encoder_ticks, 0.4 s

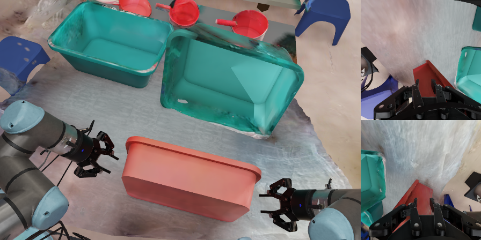R joints 42 -128 137 -82 -64 -161, 286 -256 187, 14 48 -87, -92 -26 -30, 41. L joints 64 -129 147 -130 -111 79, 279 218 193, 17 -48 -86, 92 -25 31, 40. Camera -6 1 956, 55 6 -84, 24 -97 9
2529,587,3611,1111,1315,212,41,2778,579,3721,567,786,2949,40

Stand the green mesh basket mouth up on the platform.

2512,598,3598,1122,1308,195,62,2801,575,3712,589,778,2971,63
